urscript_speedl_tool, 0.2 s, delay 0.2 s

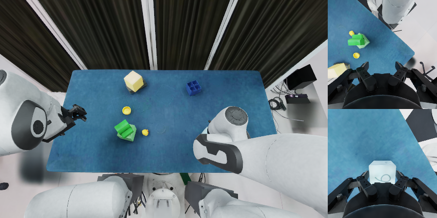R 227 799 165, 0 100 0, -62 0 -78, 85. L -352 605 168, 0 100 0, -79 0 -62, 85. Camera 851, 0 93 37, 100 0 0

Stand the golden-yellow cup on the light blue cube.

speedl(in_tool([-0.120, 0.036, -0.173, 0.00, 0.00, 0.00]), a=5) # right
rq_move(1) # right
speedl(in_tool([0.000, 0.000, 0.000, 0.00, 0.00, 0.00]), a=5) # left
rq_move(1) # left
